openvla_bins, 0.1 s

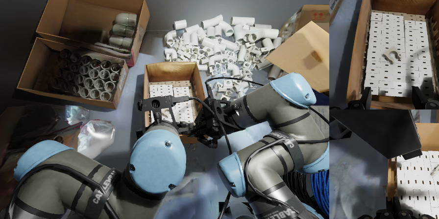R 89 80 562, -58 38 72, -9 -91 40, 4. L 0 53 530, 4 -7 100, 99 -16 -5, 58. Camera 771, 0 -14 -99

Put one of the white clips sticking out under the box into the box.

128 128 128 128 128 128 0 134 146 133 142 127 132 193
